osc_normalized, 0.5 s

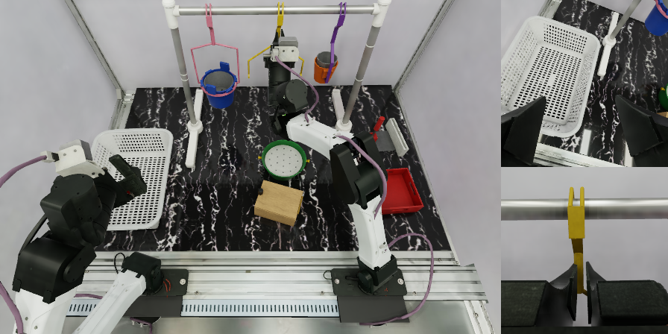R 564 -54 397, 79 -1 61, 0 -100 -1, 9. L 180 321 306, 93 18 -33, 26 -95 20, 85. Camera -119 10 850, 51 2 -86, 0 -100 -2

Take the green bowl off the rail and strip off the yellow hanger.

[0.003, 0.001, -0.005, -0.002, 0.004, 0.001, 0.30, 0.000, 0.000, 0.000, 0.000, 0.000, 0.000, -1.00]
